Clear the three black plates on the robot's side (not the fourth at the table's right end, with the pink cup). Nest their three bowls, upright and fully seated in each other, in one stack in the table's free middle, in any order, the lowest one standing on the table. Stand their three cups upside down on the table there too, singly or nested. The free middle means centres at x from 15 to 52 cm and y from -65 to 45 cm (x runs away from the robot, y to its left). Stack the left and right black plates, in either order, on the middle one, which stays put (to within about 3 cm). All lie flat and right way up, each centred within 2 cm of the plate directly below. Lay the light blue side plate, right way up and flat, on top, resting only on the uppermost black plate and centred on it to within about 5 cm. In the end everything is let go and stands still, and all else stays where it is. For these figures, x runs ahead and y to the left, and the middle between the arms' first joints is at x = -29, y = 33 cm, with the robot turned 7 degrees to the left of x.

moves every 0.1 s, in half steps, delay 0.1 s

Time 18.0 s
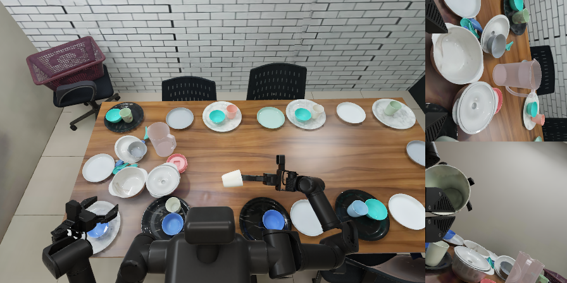C557 R526746369403476509482589542005e615744287 L379754337527558577594499467108e397758230

R508454604472522574495e436568536
R511474589477518557495e444552533
R508490568482512541495e456536527
R505498542489506523495e471520518
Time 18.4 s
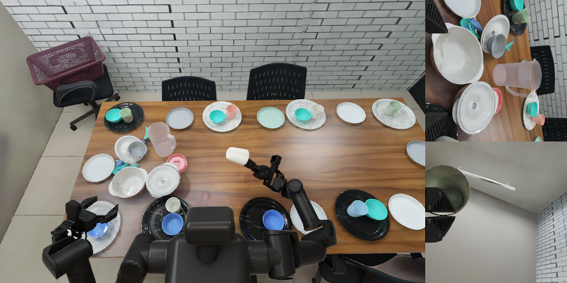C557 R528739387425441528449580532005e605755293 L379754337527558577594499467108e397758230

R501500516496502508495e488508507
R500498504
hold
hold
